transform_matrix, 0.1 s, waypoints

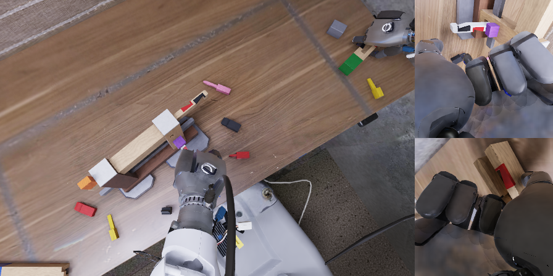R 495 -655 22, 7 -25 -97, -98 -19 -2, 34, tips -23 -143 236, -20 -182 236, -4 -138 138, 19 -142 130, 32 -145 124. L 425 -19 181, 12 14 -98, 87 -50 4, 37, tips -50 144 230, -48 188 230, -18 138 131, 4 142 127, 22 145 123. Camera 386 2 768, 18 -11 -98, -54 -84 0
right matrix: 0.184 -0.981 0.068 0.495 -0.950 -0.195 -0.245 -0.655 0.254 -0.020 -0.967 0.022; gripper: 0.034; thumb: -0.023 -0.143 0.236; index: -0.020 -0.182 0.236; middle: -0.004 -0.138 0.138; ring: 0.019 -0.142 0.130; little: 0.032 -0.145 0.124
left matrix: 0.482 0.868 0.123 0.425 0.857 -0.496 0.139 -0.019 0.182 0.039 -0.983 0.181; gripper: 0.037; thumb: -0.050 0.144 0.230; index: -0.048 0.188 0.230; middle: -0.018 0.138 0.131; ring: 0.004 0.142 0.127; little: 0.022 0.145 0.123

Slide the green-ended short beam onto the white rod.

right matrix: 0.188 -0.979 0.075 0.497 -0.947 -0.201 -0.252 -0.657 0.262 -0.024 -0.965 0.066; gripper: 0.000; thumb: -0.023 -0.142 0.236; index: -0.020 -0.181 0.236
left matrix: 0.480 0.870 0.116 0.425 0.858 -0.493 0.143 -0.020 0.182 0.031 -0.983 0.181; gripper: 0.040; thumb: -0.050 0.145 0.229; index: -0.047 0.187 0.230
